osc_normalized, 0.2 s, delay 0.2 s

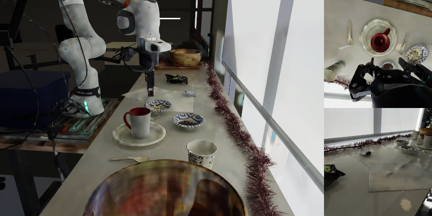R 368 -247 184, 3 0 -100, -20 98 -1, 87. Camera 509 -1140 477, -10 92 -37, 99 10 0

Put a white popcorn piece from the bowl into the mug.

[-0.001, -0.001, 0.002, 0.004, 0.007, 0.001, -1.00]
